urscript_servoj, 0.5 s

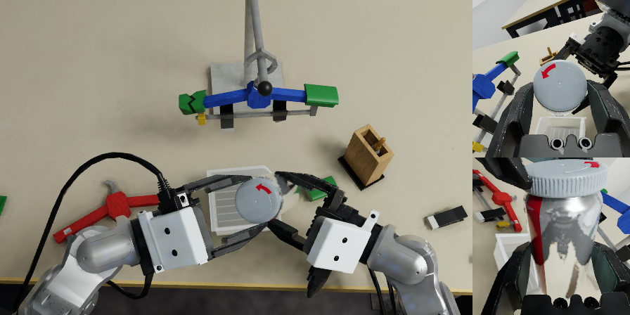R joints -9 -31 9 -11 4 -9 45, 299 -50 124, 51 85 -12, 74 -37 56, 53. L joints -22 37 -20 -32 -23 25 -35, 269 -17 174, 39 -92 -11, -87 -32 -36, 50. Camera 68 -2 670, 46 0 -89, 0 -100 0
servoj([-0.1487, -0.5324, 0.1561, -0.1948, 0.0633, -0.1623, 0.7918]) # right
rq_move(91) # right
servoj([-0.3835, 0.6454, -0.3530, -0.5643, -0.4051, 0.4436, -0.6170]) # left
rq_move(99) # left

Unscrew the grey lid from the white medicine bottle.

servoj([0.0085, -0.3833, 0.1672, -0.2579, -0.1095, -0.2338, 0.5376]) # right
rq_move(217) # right
servoj([-0.2325, 0.5155, -0.3461, -0.8014, -0.4318, 0.6847, -0.2918]) # left
rq_move(228) # left
